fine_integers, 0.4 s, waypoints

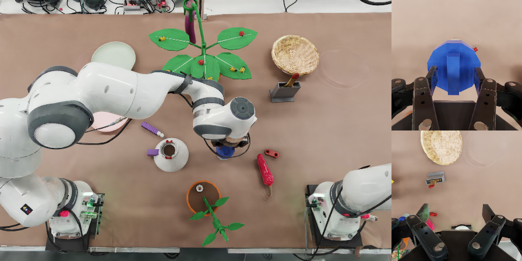R 534 -517 518, -7 -2 -100, -9 -100 3, 85. L 194 -101 106, 0 1 -100, 0 -100 -1, 48. Camera -84 17 1053, 35 1 -94, 0 -100 -1
53372,-51724,51766,31097,-1384,-1069,8540,19418,-10129,10586,-31323,-28,13,4829

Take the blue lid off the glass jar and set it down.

53371,-51723,51768,31097,-1386,-1069,8540,19311,-9819,9883,-31404,-15,-13,4795
